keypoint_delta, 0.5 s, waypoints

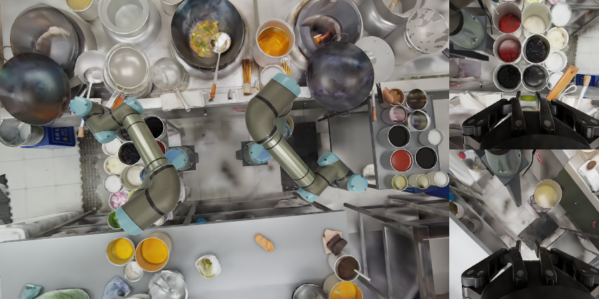R 554 1106 -102, 0 100 0, 62 0 79, 36. L -537 1106 206, 0 100 1, -99 0 -12, 37. Camera 1349, 3 100 4, 100 -3 0

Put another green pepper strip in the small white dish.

R519501710522499486481499516 L450501315517501472486500524
